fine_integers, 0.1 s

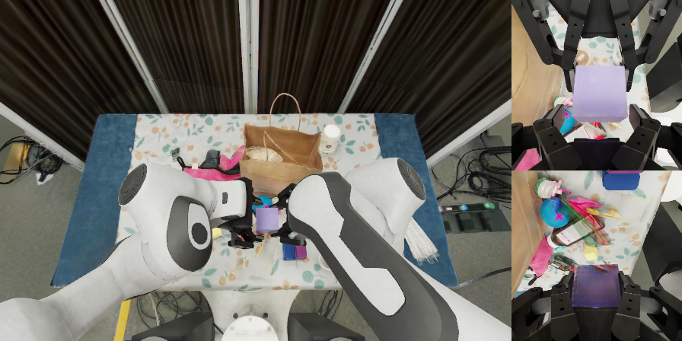R 341 -72 222, -1 57 -82, -100 -2 0, 46. L 343 -34 219, 1 -57 -82, -100 -1 0, 75. Camera 200 -37 872, 38 1 -92, 0 -100 -2
34064,-7227,22195,-18910,18574,5996,4601,34278,-3362,21873,18876,-18633,5910,7519

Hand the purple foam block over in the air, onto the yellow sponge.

34073,-7127,22176,-18945,18558,5983,3965,34118,-3333,22012,18844,-18640,5919,7540
